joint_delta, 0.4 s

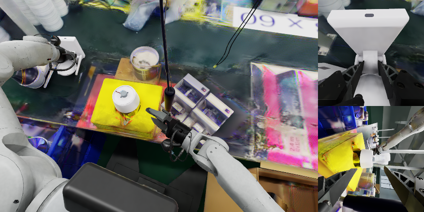R joints -67 -36 26 -117 -51 -16 -1, 308 81 185, 25 95 -19, 5 18 98, 81. L joints 174 32 -108 -52 -137 14 -9, 480 627 56, 50 19 -85, 36 -93 0, 40. Camera 115 -32 818, 35 14 -93, 38 -92 0

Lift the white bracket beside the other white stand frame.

R500500500500500500500502 L447485517473525520508460
